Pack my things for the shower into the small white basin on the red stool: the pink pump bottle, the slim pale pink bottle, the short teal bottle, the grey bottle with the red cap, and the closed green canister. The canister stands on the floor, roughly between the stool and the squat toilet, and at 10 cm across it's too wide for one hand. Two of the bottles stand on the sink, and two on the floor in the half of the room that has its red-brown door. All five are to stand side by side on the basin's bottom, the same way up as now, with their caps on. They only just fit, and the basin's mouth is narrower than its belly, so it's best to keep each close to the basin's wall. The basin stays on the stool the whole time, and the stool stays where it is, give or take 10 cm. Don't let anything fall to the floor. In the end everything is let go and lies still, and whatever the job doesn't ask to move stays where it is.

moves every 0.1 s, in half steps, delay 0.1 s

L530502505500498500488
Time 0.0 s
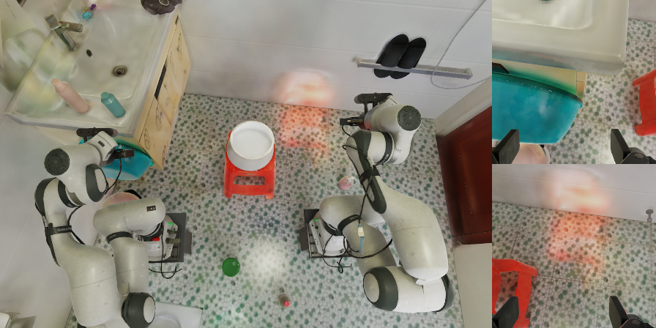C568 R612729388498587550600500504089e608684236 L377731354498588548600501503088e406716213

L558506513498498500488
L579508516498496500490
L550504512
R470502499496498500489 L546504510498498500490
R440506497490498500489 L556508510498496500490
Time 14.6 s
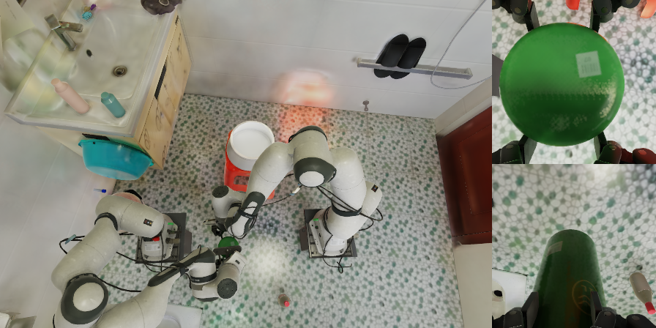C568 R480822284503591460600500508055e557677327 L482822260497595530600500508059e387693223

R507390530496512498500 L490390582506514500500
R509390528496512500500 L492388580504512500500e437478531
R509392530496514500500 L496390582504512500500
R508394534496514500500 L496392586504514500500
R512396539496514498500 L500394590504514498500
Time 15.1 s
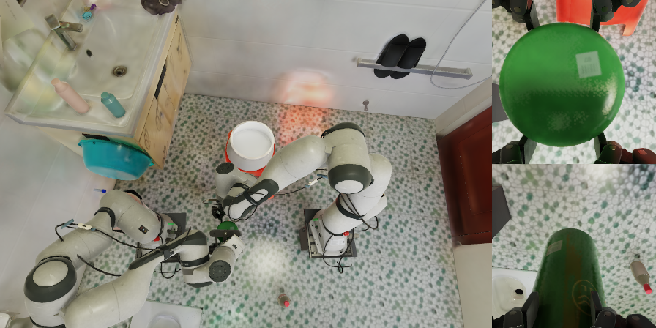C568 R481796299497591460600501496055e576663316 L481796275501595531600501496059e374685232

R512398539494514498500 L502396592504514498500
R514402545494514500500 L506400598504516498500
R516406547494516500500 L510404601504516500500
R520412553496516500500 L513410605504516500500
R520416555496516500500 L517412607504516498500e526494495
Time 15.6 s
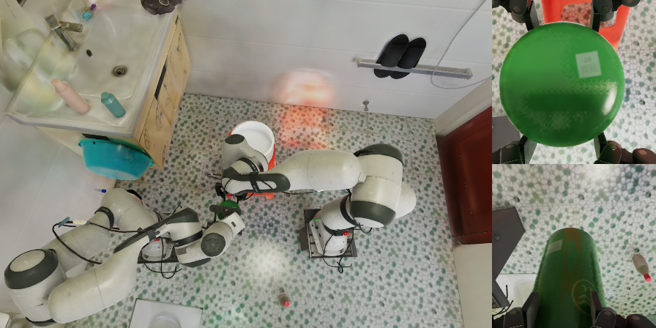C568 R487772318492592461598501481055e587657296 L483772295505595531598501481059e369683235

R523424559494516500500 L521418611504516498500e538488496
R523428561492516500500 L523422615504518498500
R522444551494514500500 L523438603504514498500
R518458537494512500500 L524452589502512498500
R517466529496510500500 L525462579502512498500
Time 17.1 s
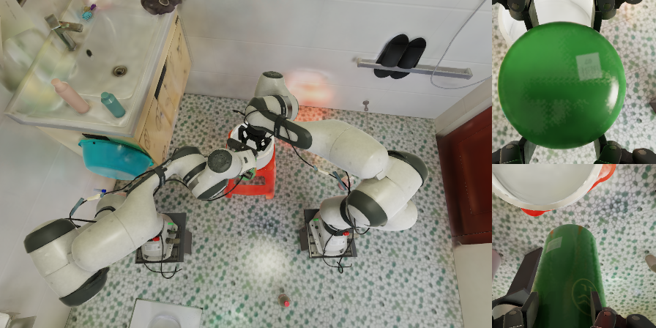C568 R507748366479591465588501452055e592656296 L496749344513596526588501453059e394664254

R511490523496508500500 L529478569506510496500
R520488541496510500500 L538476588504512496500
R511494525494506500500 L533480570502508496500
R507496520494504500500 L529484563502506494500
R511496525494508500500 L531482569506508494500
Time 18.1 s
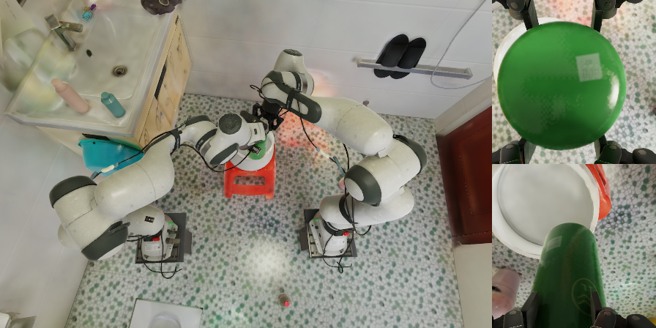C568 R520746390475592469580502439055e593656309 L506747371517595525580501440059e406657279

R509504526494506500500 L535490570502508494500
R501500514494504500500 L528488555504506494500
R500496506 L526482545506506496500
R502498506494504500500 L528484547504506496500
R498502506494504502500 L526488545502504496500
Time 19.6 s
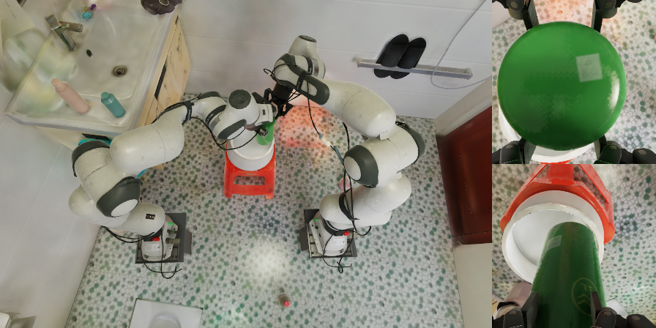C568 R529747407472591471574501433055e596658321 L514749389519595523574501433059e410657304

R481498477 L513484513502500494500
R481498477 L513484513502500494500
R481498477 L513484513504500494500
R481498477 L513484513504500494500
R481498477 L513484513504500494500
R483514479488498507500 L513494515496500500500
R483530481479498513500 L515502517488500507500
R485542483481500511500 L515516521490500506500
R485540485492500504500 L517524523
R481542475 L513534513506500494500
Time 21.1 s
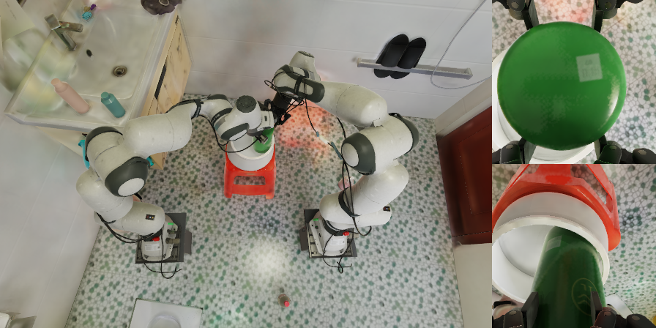C568 R530769407467587464574500433055e596662330 L514769389514598516574500433059e412661317

R481526479 L513516517504500494500
R483528479 L515518517504500494500
R483522479 L515512517504500494500
R483514479 L515504517
R483506477 L513496517
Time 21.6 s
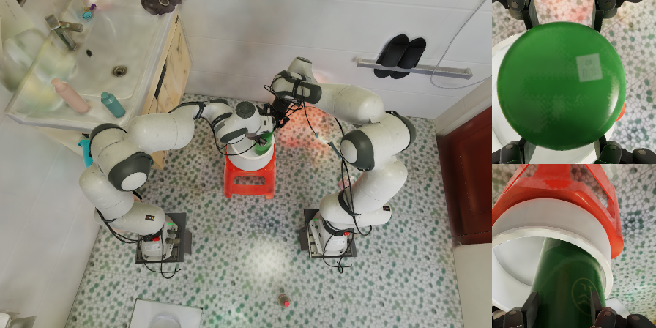C568 R529775407467587464574500433055e596663333 L514775389514598516574500433059e413662320

R483508479 L515498517
R483510479 L513500517
R483514479 L513504517
R483514477 L513504517
R483508479 L515496517
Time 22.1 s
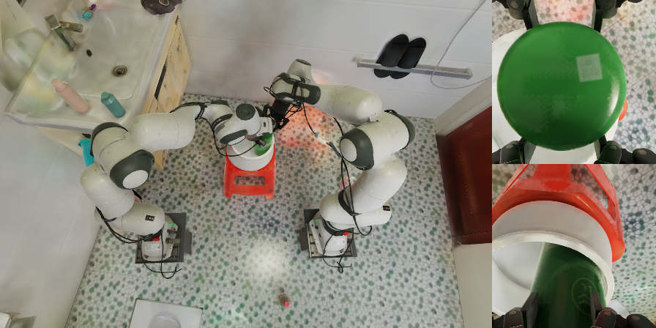C568 R529778407467587464574500433055e596663334 L514778389515598516574500433059e413663322

R483502479 L515490517
R483498479 L513486517
R483498479 L513486517
R483498479 L513486517
R483498479 L513486517
R483498479 L513486517
R483498479 L513486517
R483498479 L513486517
R492498490498500500500 L508494508502500498500
R500500500 L500500500500500500500
R510480510 L489480487
R519460521 L479458475
R529426525500500500500 L469414471
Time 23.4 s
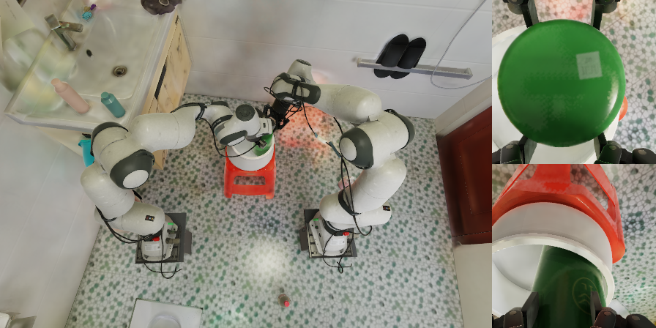C568 R531776409466587464574501433055e597663333 L513775388515597516574500433059e412662317

R535410520 L465392470
R540442506502500496500 L463404486498494502500
R546482498502502496500 L456432498498492500500
R552514494502504494500 L454452506498492500500
R536506498 L466466502498494500500
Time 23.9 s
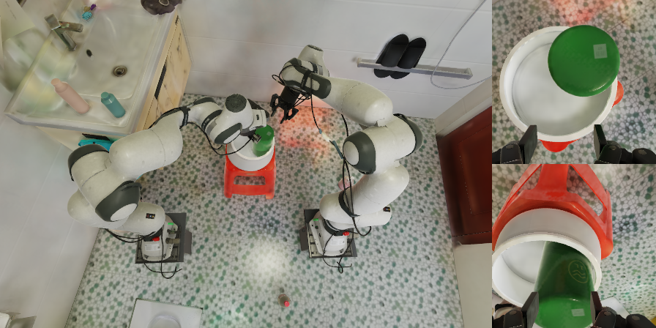C568 R541765412467588466573500431055e598661328 L503754386514597517577500437059e409656298

R534508494504502496505 L462468502498492502500
R543526488504502496505 L452470510498488500500
R561540487504504494500 L433462521498484500500
R542524492 L454472508500490500500
R534522492502502496500 L462476504500492500500
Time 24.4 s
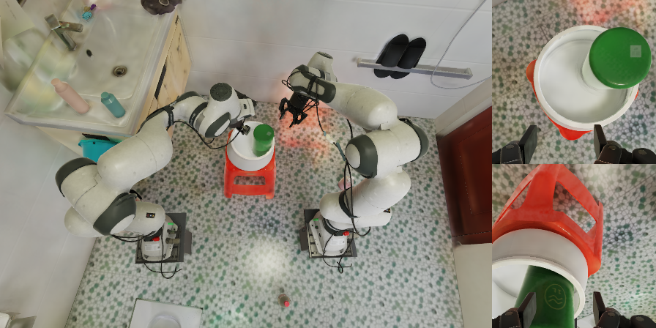C568 R551770410469590469571501430060e599659325 L491746390511598519584501445059e407656289

R540532490504502496500 L451474512498488500500
R557548486504504494500 L433462521498486500500
R540532490 L456470508498492500500
R534526492502502496500 L462474506498490498500
R542530490504502496500 L453472512498488500500
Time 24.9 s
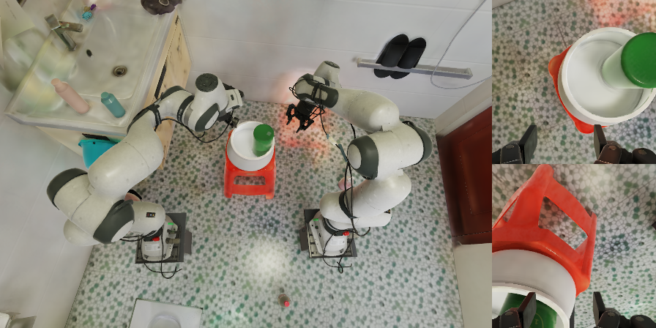C568 R559778408470591472570500428060e600659323 L480740393510598519589500454059e405656283

R557544484504504494500 L435462519500486500500
R540532490 L458472508498490500500
R534528492502502496506 L462474506498490500506
R542532492504502496506 L453470512498488500506
R557546486504502494505 L435458519500486500505
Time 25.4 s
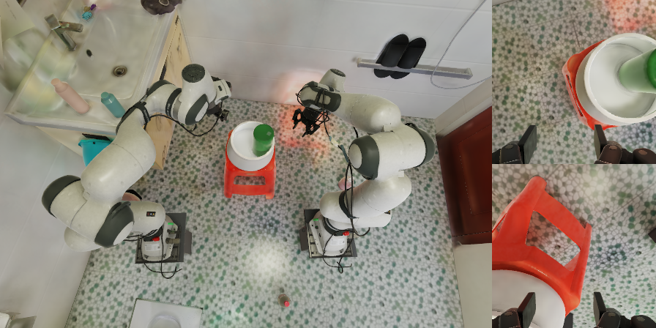C568 R571787405472593475568501426066e601658322 L466733399507598520594500465065e405656280

R538530490 L456470508500492500500
R532526491502502496500 L462476508498492500500
R540534492502504496500 L453472512498488500500
R557548486504504494500 L435460519498484500500
R538534492 L458470508500490500500
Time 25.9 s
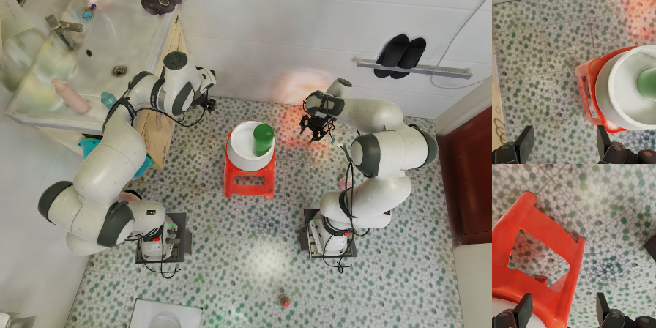C568 R582797402474594479565501424066e603659323 L452725404505598520597500476065e404656279

R534528492502502496505 L464474506498490500500
R540532490502502496500 L453470512498488500500
R557546486502504494500 L435460519498486500500
R538534492 L458470510500492500500
R534528494502502496500 L464476506500492500506
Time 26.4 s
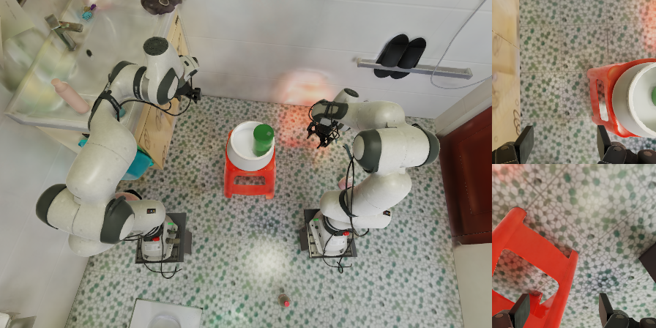C568 R592806400477595481564500423071e605660326 L440717408502598520599501486065e404656279

R540532492504502496500 L452470508498488500506
R555546486504502494500 L433460511498484498505
R538534490 L458470506498490498500
R532528493502502496500 L464476504498492500500
R540530492 L454472506498488500500
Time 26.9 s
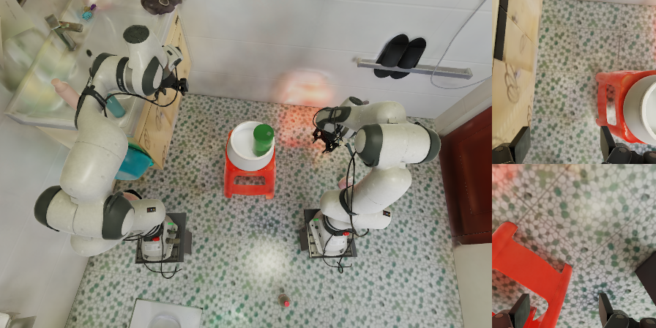C568 R601813398479596484562501422071e608661330 L429711410500598520600500496071e403656280

R555546486502504496500 L436460509498484500500
R540536492 L458472504498490500500
R534530494502502496505 L464474500498492500500
R538530492502502494505 L454470502500488500500
R553544486502502494505 L434460503500484498500
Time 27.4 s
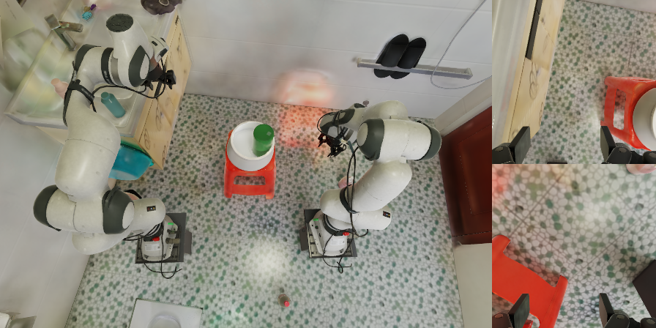C568 R611822395481597487560500420076e612664335 L414703413498598520600501509071e403656282

R538534490502502496500 L458472500498490498505
R534530494502502496500 L462476498498492500506
R538530494502502496500 L452470500498488500505
R553546486502502496500 L434460497498484498500
R540534492 L458472496498490498500
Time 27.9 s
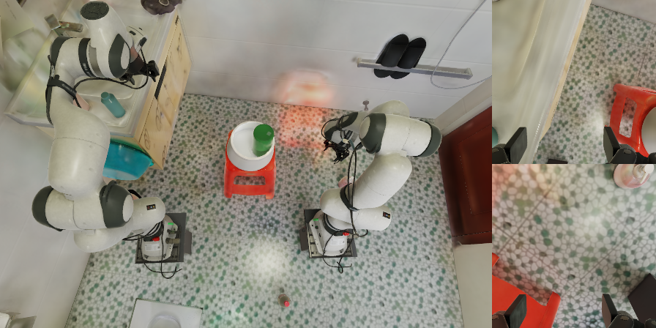C568 R622833392484598489558500418076e616668341 L400696413496598519598500521077e402656284

R534528496502502496500 L464476496498490500500
R536530496502504496500 L454470494500488500500
R551546486502504494500 L434460493500486500500
R538536490 L456472494498492498500
R534528498502502496505 L464476492498492498500
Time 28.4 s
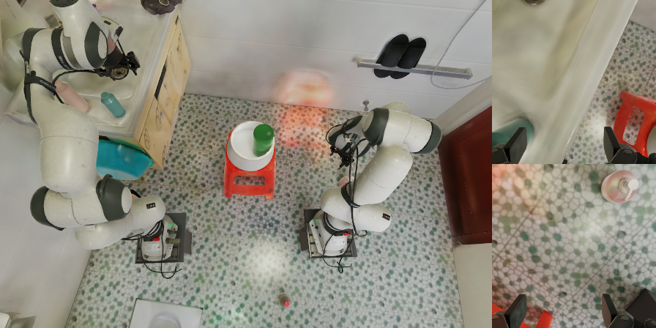C568 R633842389487599491556500417076e623674347 L387689413493598518595500531077e400655286

R538530496504502496505 L454470492498488498500
R553546486504504496500 L433460485498484500500
R538538490 L458472490498490500500
R532528499502502498500 L464476492498490500506
R534528500502502496500 L455472486500488498506
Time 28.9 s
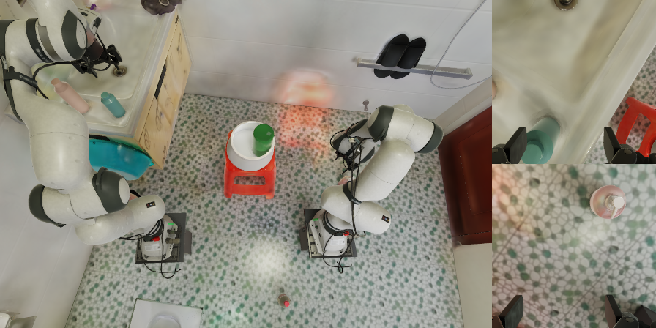C568 R642849388490599494554500416082e630681352 L375683412491598517591501542078e398655290

R551544488502504494500 L435462481500486498505
R538538490 L459474486500492498500
R534532496502502498500 L464478488498492498500
R536530498502502496500 L455472484498488500500
R550544490502504496500 L437462477498486498500
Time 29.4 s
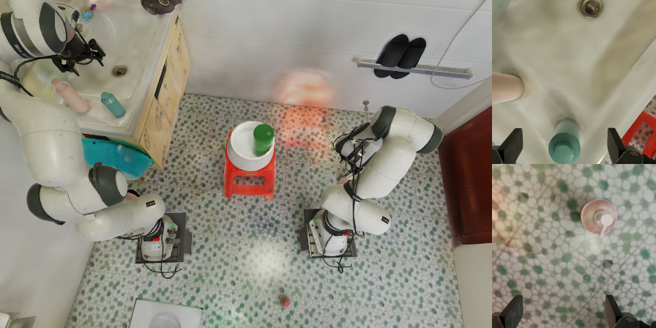C568 R652858385494600496551500414082e636688355 L360676408490598516585501553083e396655293

R538536492 L461472484498490498500
R536530496502502498505 L465478484498492498500
R538530498504502496505 L455474480500488500500
R546544490504502494500 L441464473500486498500
R536538492 L461472480500492498500
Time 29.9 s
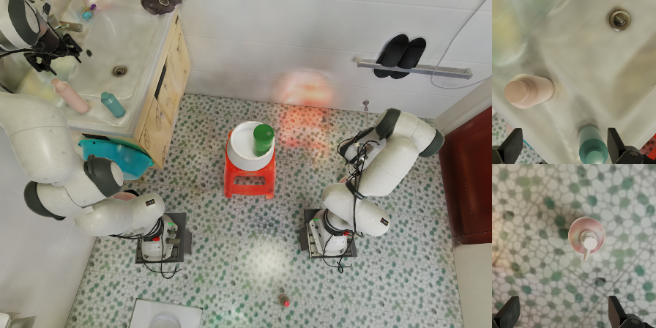C568 R663868382497600498549500413087e644696357 L346668403488598514578500563083e393655297

R528526497 L475482487498494498505
R524516501500502498500 L477484487498494500505
R526520495 L473480483500494500500
R522522495 L479482487500496498500
R516516499502500498500 L484490489500496498500
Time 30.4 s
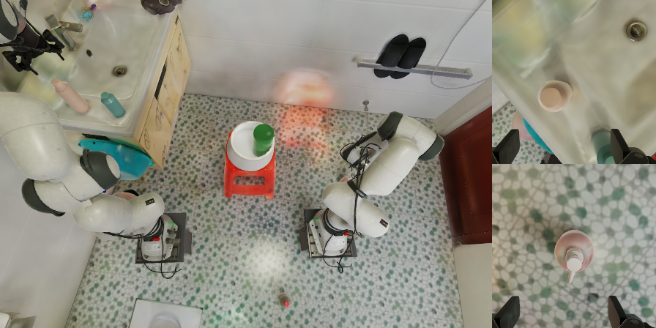C568 R669873381499600499548499412087e649703357 L339664401487598513574501567088e390655300

R514510501 L488490491
R510510498 L492492492500498498500
R510510500 L494490492
R512510501502502500500 L492492492498498498500
R510510498 L492492494
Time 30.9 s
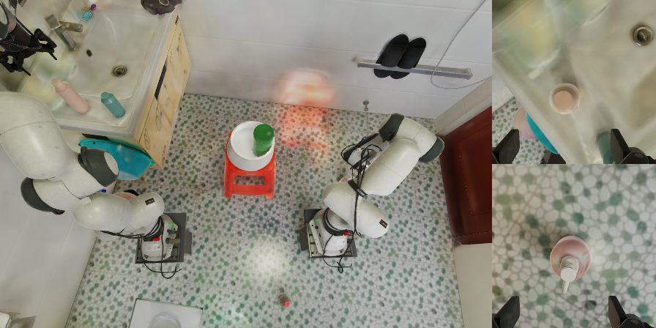C568 R672876380500600499547500412087e651706357 L335663399487598512572500569088e389655301

R506506500 L496492494
R502502504 L500494496
R500500504 L506496496
L504498496
L504498496
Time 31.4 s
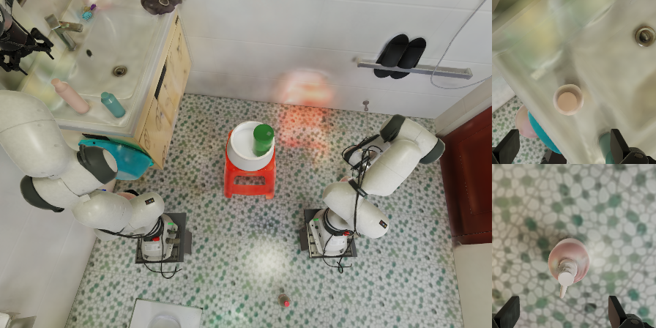C568 R673876380500600500547500412087e652707357 L334662399488599512572501570088e388656303

L504498498
L504498498
hold
hold
hold
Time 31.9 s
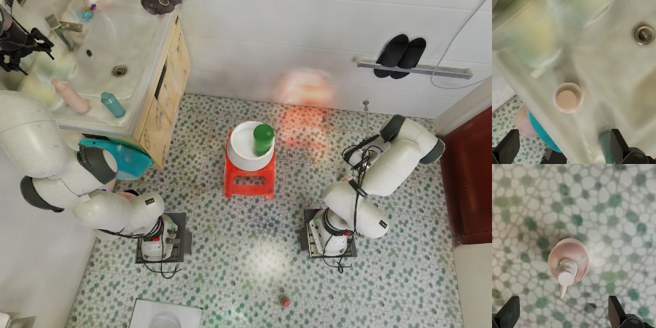C568 R673876380500600500547500412087e652707357 L335662398488599512572500569088e389656302

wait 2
L494530504500498500490
L486558509500498500490
L481578513502500500492
L490548510
L492536504502500502490
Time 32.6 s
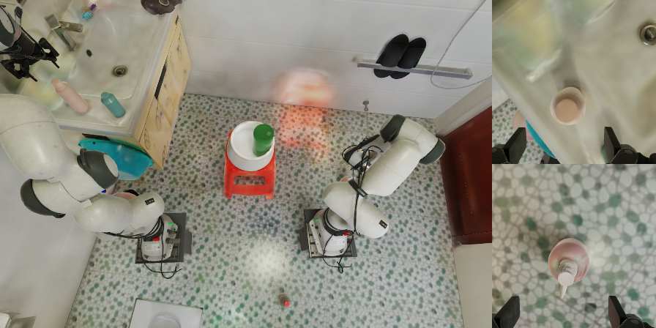C568 R673876380499600500547500412087e652707356 L332674400489599512572500570078e390655298

L492534504500500502490
L490544508500500502492
L490536508
L492522502
L494518500
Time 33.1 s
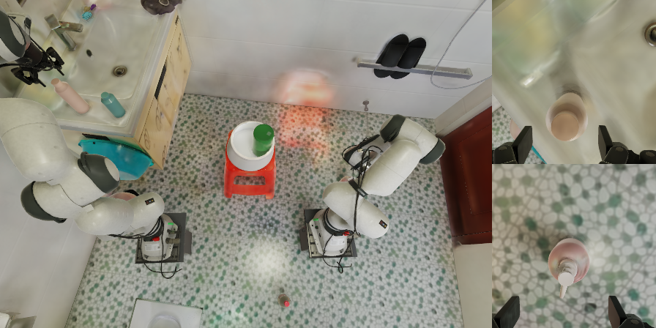C568 R673876380499600500547500412087e652707356 L331682401488599512572500570068e392655295

L496514502
L496512504500500500490
L496512502500500500490
L496514502500500500492
L498516504
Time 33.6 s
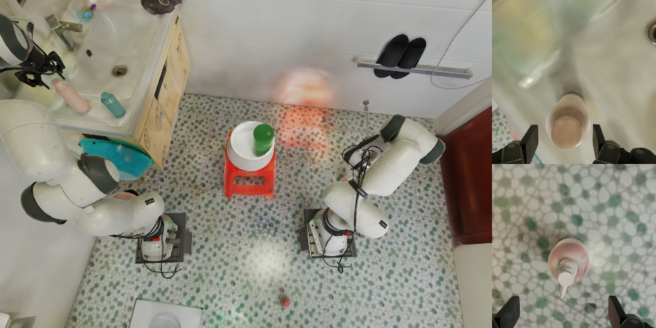C568 R673876380499600500547500412087e652707356 L330685402488599512572500570057e392655295

L498512502
L500504502
hold
hold
hold
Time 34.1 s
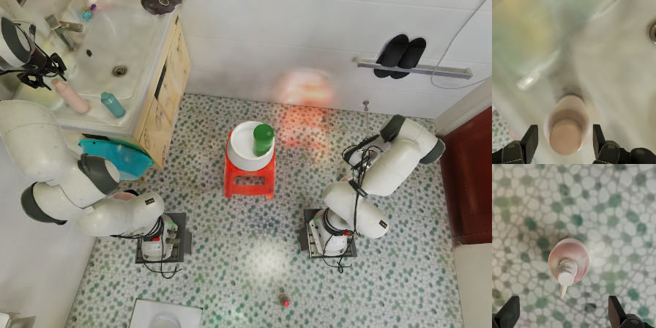C568 R673876380499600500547500412087e652707356 L330687402488599512572500570057e392655294

hold
L500500500502500502460
L500500500500500502460
L500502498500500500460
L498500500500498500460
L498500500500500500460
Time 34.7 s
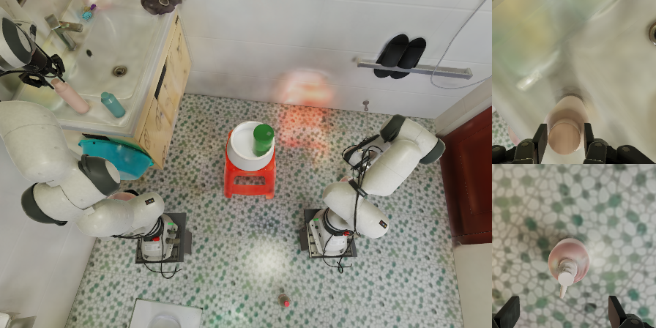C568 R673876380499600500547500412087e652707356 L330687402488598512572500570040e392655294

L498500500500500500460
L498500500500500500460
hold
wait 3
L506452504
L510406506
